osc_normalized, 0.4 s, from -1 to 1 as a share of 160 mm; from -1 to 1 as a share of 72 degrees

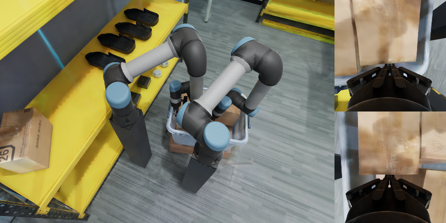R 353 -189 -230, 1 18 -98, 96 26 6, 1. L 292 49 -229, -16 -15 -98, -95 -26 19, 1. Camera -393 -201 1076, 45 21 -87, 43 -90 0

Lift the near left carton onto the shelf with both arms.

[-0.004, -0.002, 0.409, 0.031, 0.004, 0.000, 1.00, 0.001, -0.001, 0.413, 0.000, 0.000, 0.000, 1.00]
